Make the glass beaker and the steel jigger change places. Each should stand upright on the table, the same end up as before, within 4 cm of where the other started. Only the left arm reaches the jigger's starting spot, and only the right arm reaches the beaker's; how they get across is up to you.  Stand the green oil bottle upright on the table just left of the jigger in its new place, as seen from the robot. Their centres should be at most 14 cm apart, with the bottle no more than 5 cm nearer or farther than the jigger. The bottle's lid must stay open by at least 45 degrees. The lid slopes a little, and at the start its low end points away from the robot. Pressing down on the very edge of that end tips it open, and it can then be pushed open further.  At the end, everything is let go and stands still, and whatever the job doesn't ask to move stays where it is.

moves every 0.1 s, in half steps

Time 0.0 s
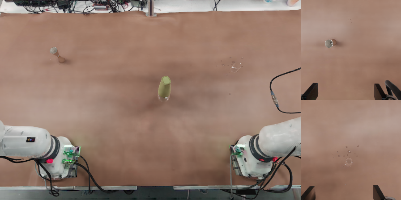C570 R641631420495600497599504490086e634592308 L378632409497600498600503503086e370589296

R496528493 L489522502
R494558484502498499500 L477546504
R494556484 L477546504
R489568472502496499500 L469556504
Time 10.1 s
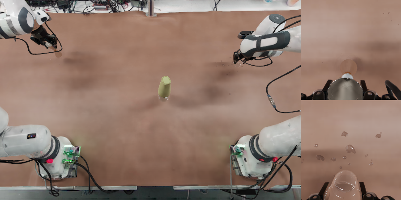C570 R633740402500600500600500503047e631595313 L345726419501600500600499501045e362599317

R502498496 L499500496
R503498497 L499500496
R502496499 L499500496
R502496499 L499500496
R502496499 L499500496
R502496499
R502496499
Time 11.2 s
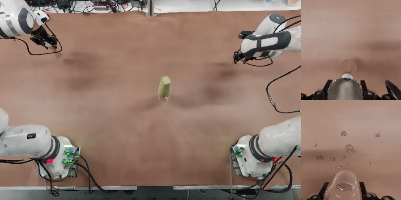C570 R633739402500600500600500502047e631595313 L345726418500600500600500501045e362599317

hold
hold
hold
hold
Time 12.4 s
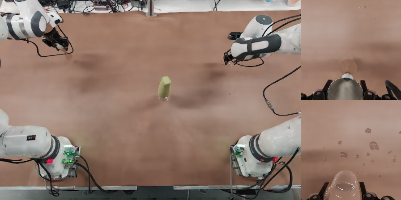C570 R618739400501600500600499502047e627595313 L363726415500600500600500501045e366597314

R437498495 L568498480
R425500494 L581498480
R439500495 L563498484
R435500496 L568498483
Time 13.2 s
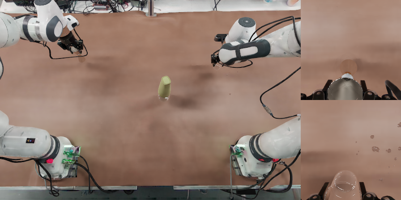C570 R599739397501600500600499501047e622595312 L385726410500600500600500502045e371595311

R429500507 L572498485
R420502506 L582498481
R434504510 L565498486
R430508508 L567498486
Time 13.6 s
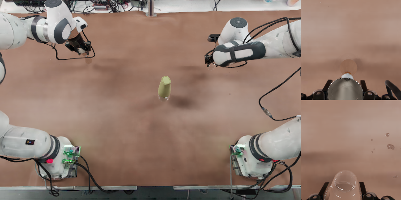C570 R589738396501600501600499501047e620595311 L397726407500600500600500501045e374595310

R426510509 L570498486
R416514510 L582498484
R428516513 L566498487
R424520514 L570498486
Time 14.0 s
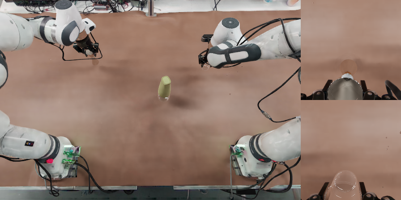C570 R579736394501600501600499501047e617595311 L408726405500600500600500501045e377595309

R421522513 L572500487
R411524514 L583500485
R425524515 L567500491
R423524515 L571500493
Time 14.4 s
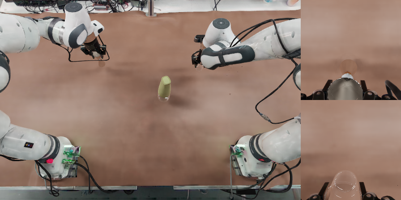C570 R570736393501600501600499502047e614596312 L418725401500600500600500501045e379595309

R420524515 L577502496
R408524514 L588502497
R424524514 L572502503
R418526513 L578504503
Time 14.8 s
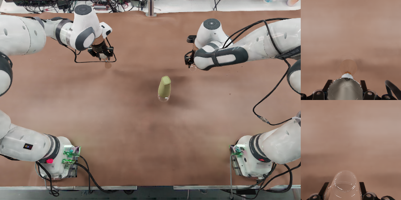C570 R560736393501600501600499502047e611598313 L429724398500600501600500501045e382595308

R416526513 L582508505
R407524513 L593512503
R424524514 L578514506
R420526512 L582516505
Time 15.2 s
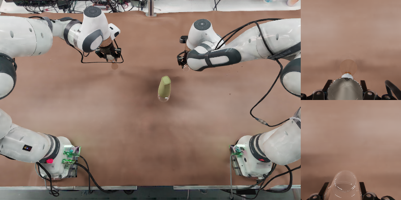C570 R550736392501600501600499502047e607600314 L440724396500600502600500501045e384596308

R416526513 L586514504493500501490
R406526511 L598514502493500501490
R420526512 L579512505494500502490
R417532512 L583514504
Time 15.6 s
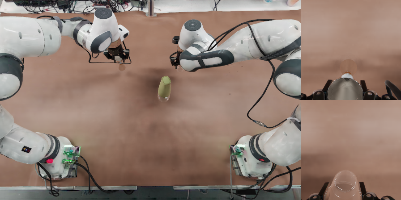C570 R540736391501600501600499502047e604603316 L451724394501600502600499501045e388598310

R416538510 L585516503
R407542510 L595518499494500502490
R421542511 L578518501494500502490
R431554513 L579532502494500502490
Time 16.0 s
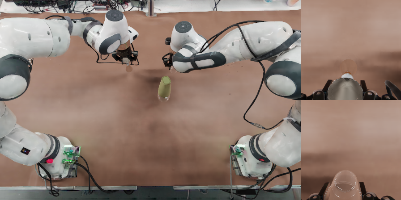C570 R530738390501600502600499502047e599606318 L462724391501600502600499501045e392600312

R441564515 L579544502494498502490
R447570515 L581552501494498502490
R457568514 L566560506494500502490
R465562515 L549564510
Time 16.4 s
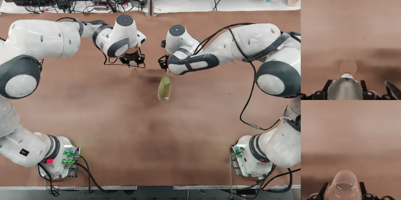C570 R526744390502600500600498502047e596610321 L471729389500600501600500501045e396604315

R472556517 L530558516
R476550518 L520552520
R476548518 L519544521
R476550518 L516540521
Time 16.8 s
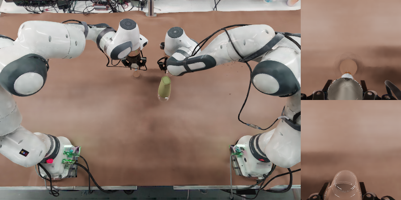C570 R526747390503600500600497502047e594612322 L472735389500600500600500501045e398607318

R478544517 L516532521
R478540517 L514526519
R478534517500500506529 L513522521500498500530
R477530520500500506529 L513518521500498500530
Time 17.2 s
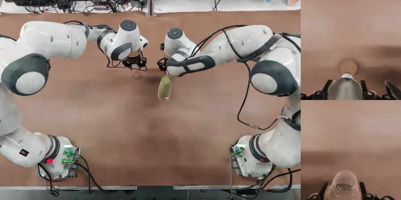C570 R526749390503600499600497502051e594613323 L473736389500600500600500501049e399607319

R477528520500500506529 L513518521500498500530
R479528519500500506521 L512518519500500500523
R479530516500500506509 L512518519498500501511
R481532514 L512518519
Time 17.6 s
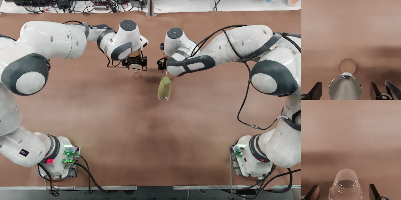C570 R525748390502600500600498502076e594613323 L473736389500600500600500502075e399607319

R481532514 L510520518
R481532514 L510520518
R481532514 L509520516
R481532514 L509520516
R482530513 L509520516
R488524511 L509520516
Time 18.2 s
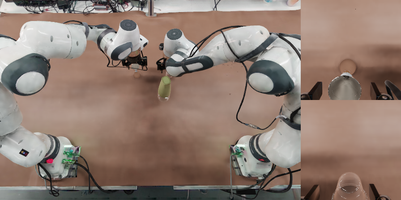C570 R524752391501600500600499502076e593615324 L473736389501600500600499502075e399607319

R492482507 L509490516
R497438503 L510458515
R496386498498498501506 L497414508498500501510
R498346489497498500506 L482378500498500501511
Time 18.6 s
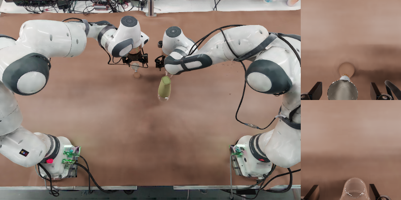C570 R521747395500600502600500501079e593615324 L474731392500600501600500502080e398607318

R489340478496498498509 L450388488498502501510
R479352470 L422412478
R471374464 L401444470493502498500
R477414465494500500500 L413474465492502497500
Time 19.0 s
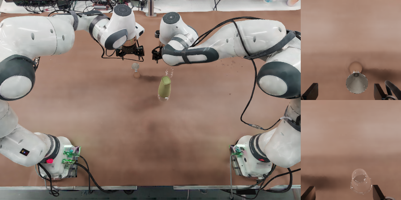C570 R516727395500600503600500503085e596609319 L466719394498600503600502503085e393601312

R460440463493502501500 L409490463492502497500
R443452462492502499500 L407494462493504495500
R426454461492502499500 L403494463495504494500
R433462466492502499500 L423492467498504494500
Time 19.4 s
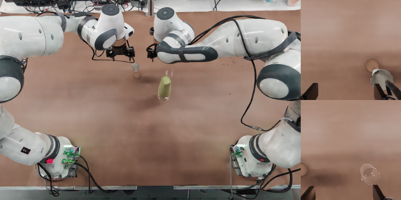C570 R509720393500600503600500503085e594609318 L453719392497600501600503503085e388597308

R423476470493502501500 L420490467498504494500
R417488472492502499500 L417488466498504494500
R407494473493502498500 L409490466498504491500
R422496475493502498500 L423490470498502491500
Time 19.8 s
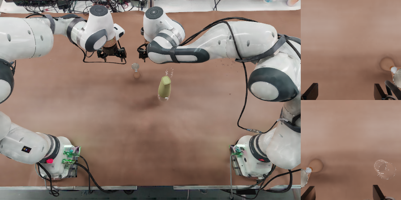C570 R497718390500600502600500503085e589614319 L442719390497600500600503503085e384594304

R416496478494502500500 L418490468499502493500
R419496481 L420490467499502493500
R422492481 L423490467499504493500
R427492481 L427492468499504493500
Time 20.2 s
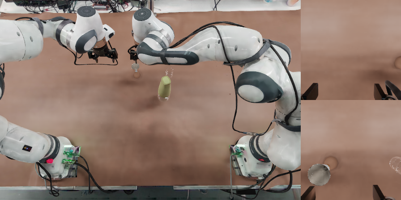C570 R486719388499600501600501502085e582621320 L430719389497600500600503503085e381591300

R446492484 L446490473499504493500
R456490486 L458492473501502492500
R464490489 L466492477501502492500
R467488489 L469492477501502492500
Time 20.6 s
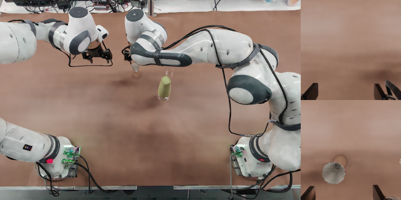C570 R479719387498600501600502502085e578627321 L424718388497600500600503503085e379590297

R471488488 L470492478499504493500
R472488487 L473492478499504493500
R475488487 L476492479499504493500
R478488487 L476492479499502493500
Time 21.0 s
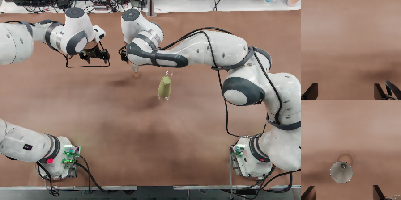C570 R475720387498600500600502502085e576631321 L420719387496600500600504503085e378590296

R478488487 L476492479501502492500
R484488488 L481490479501502492500
R489488488 L486490481501504492500
R495488488 L491490481499504493500
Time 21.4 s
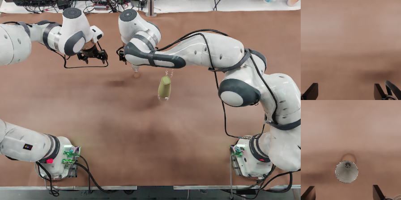C570 R473720387498600500600502502085e574633321 L418718387496600500600504503085e377589295

R498486489 L495492483499502493500
R501486489 L495492483499502493500
R501486489 L495492483499502493500
R501486489 L495492483499502493500
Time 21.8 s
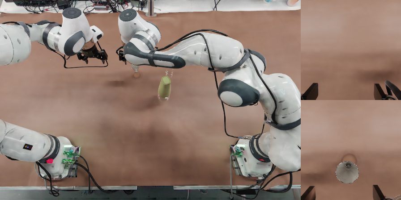C570 R473720387498600500600502501085e574634322 L418718387496600500600504503085e377589295

R502486487 L497492481499502493500
R502488487 L497492481499502493500
R502488487 L494492484499502493500
R502488487 L497494487500502494500
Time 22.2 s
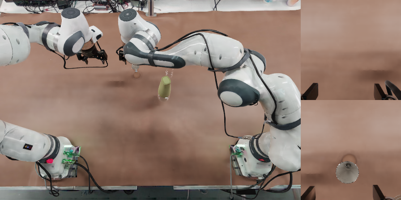C570 R473720387498600500600502501085e574634322 L418718386498600500600502503085e377589294

R502488487 L495494488500502494500
R502486487 L498496489500502494500
R502486487 L498496489500502494500
R501488489 L496496490500504494500
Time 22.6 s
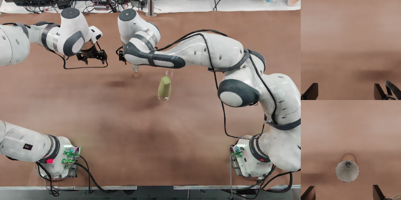C570 R473719387498600500600502502085e574634321 L418718386498600500600502503085e377589294

R501490492 L496496490500504494500
R502490493 L496494490
R500492494 L496494490
R502492496 L499494490
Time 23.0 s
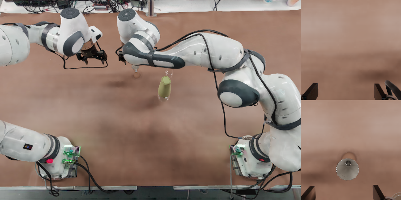C570 R472719386499600500600501502085e573634321 L418718386498600500600502502085e377589294

R503494497 L499494490
R503494497 L498496489
R503494497 L498496489
R503494497 L498496489
R502494496 L499494490
R502494496 L499494490
R500496497 L498494491
R502496499 L496496493
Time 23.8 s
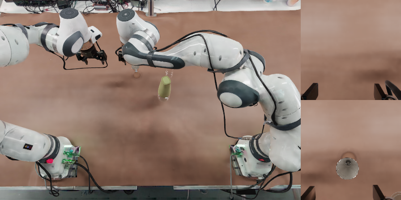C570 R472718386500600500600501502085e573634321 L418718385499600500600501502085e376589293

R503496500 L498496494
R503496500 L498498494
L499498496
L499498496
hold
R501520510
R500542521
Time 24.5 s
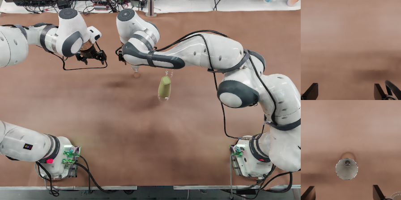C570 R473719386500600500600500502085e573635321 L418718385499600500600501502085e376589292

R498570528
R494590532
R490594528
R484592525
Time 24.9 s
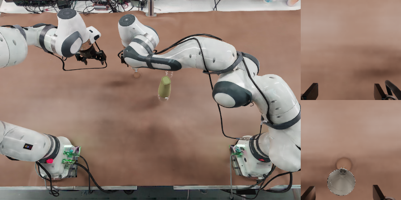C570 R475730389503600499600497500085e571641323 L417717385500600500600500501085e376588292

R483574517501496504500
R485556513501496504500
R484532512502496506460
R484514512502496506460
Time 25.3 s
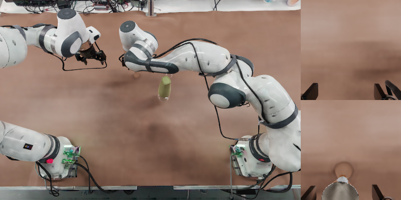C570 R474739389503600499600497500076e570646324 L417717384500600500600500501085e376588292

R485504510502496506460
R487502509502496506460
R489504509501496504460
R491504508501496504460
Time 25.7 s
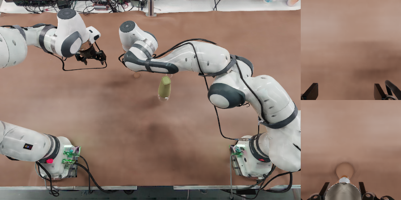C570 R474738390502600499600498500045e570647324 L417717384500600500600500501085e376588292

R491504508501496504460
R491504508501496504460
R491504508501496504490
R491504508501496504490
R490504506501496504490
R490504506501496504490
R491478505501496504490
R491450505501496504490
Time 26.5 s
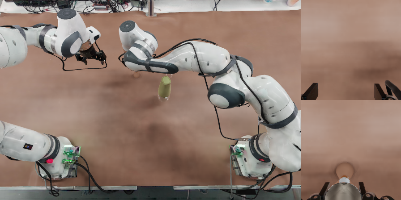C570 R473738390502600500600498500045e570646324 L417717384500600500600500501085e376588292

R493408504
R498374501
R505366496
R506372492
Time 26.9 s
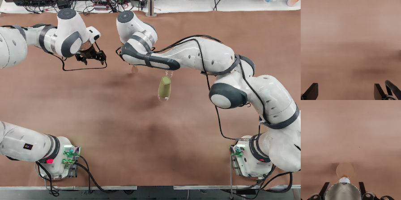C570 R472723392501600502600499499045e570644323 L417717384500600500600500501085e376588292

R506416489496494501490
R505456488496494501490
R504486489496494501490
R504498489494494500490
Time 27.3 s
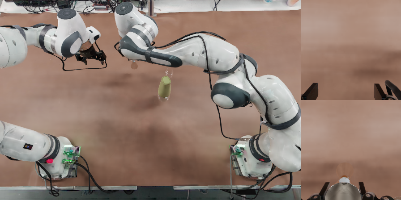C570 R472715392501600502600499499045e571641322 L417717384500600500600500501085e376588292

R505500488494494500490
R504498489496494501490
R502498490496494501490
R502498490496494501490
R502498490496494501490
R502498490496494501490
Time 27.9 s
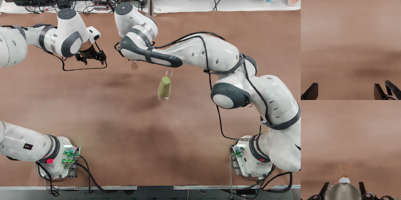C570 R472715392501600502600499500045e570641322 L417717384500600500600500501085e376588292

R502498490496494501490
R502498490496496501490
R502498490
R501498492
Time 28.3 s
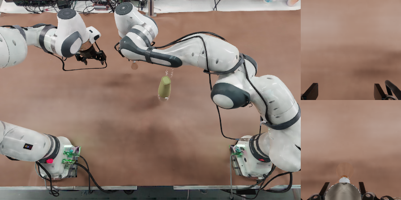C570 R472715392501600502600499501045e570641322 L417717384500600500600500501085e376588292

R501498492
R501498492
R501498492
R501498492
R501498492
R501498492
R502498493
R503498495
R502496496
R502496496
R502496496
R533496498
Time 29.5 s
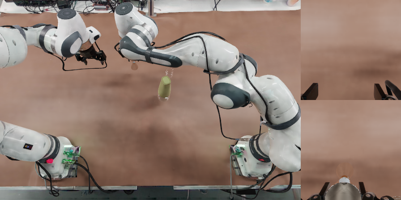C570 R472715391501600501600499502045e571640322 L417717384500600500600500501085e376588292

R562496501
R559494501
R581490501
R591488497
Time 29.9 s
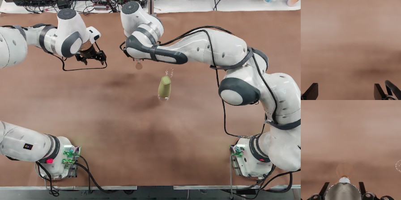C570 R480716393502600501600498502045e576632322 L417717384500600500600500501085e376588292

R600492495
R583494491
R586494491 L511500501
R587494490 L521502503
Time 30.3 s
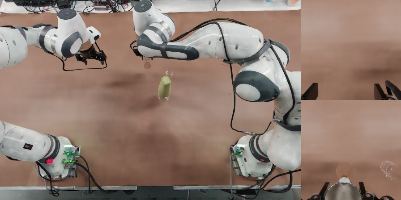C570 R493715393503600500600497502045e584620321 L418717384500600500600500501085e376588292

R594494492 L531504502
R577494494 L527504503
R581492495500500506490 L538506504
R584492495500500506490 L548506503
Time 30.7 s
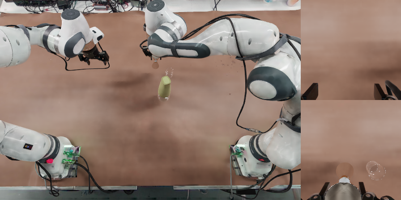C570 R505715394503600499600497502045e591613319 L422718385501600500600499500085e377589293

R591492497501500507490 L558506502
R572492497501500507490 L549506502
R577490496502500506490 L554506503
R580490497502500506490 L556506504
